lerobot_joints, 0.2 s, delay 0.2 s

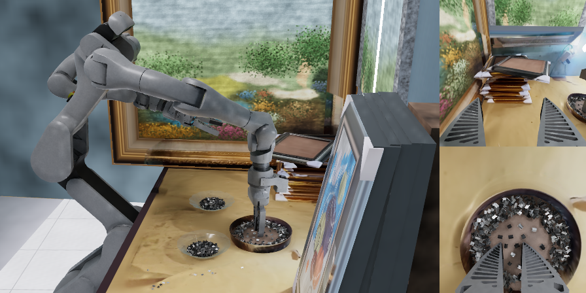R joints 32 -21 -116 -55 134 -58 -29, 525 -151 20, -1 -1 -100, 28 -96 0, 38. L joints 126 -16 -6 -163 4 18 -19, 339 255 261, 93 -1 -37, -1 -100 1, 119. Camera 548 -1768 924, -9 93 -34, 99 10 0
{"right_j1.pos": 31.7, "right_j2.pos": -20.8, "right_j3.pos": -116.1, "right_j4.pos": -54.9, "right_j5.pos": 134.0, "right_j6.pos": -57.9, "right_j7.pos": -28.9, "right_grip.pos": 31, "left_j1.pos": 125.7, "left_j2.pos": -16.0, "left_j3.pos": -6.5, "left_j4.pos": -162.8, "left_j5.pos": 3.9, "left_j6.pos": 17.7, "left_j7.pos": -18.6, "left_grip.pos": 99}

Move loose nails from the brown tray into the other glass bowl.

{"right_j1.pos": 31.8, "right_j2.pos": -21.3, "right_j3.pos": -116.1, "right_j4.pos": -56.1, "right_j5.pos": 134.4, "right_j6.pos": -56.9, "right_j7.pos": -29.6, "right_grip.pos": 24, "left_j1.pos": 125.7, "left_j2.pos": -16.0, "left_j3.pos": -6.5, "left_j4.pos": -162.8, "left_j5.pos": 3.9, "left_j6.pos": 17.7, "left_j7.pos": -18.6, "left_grip.pos": 99}
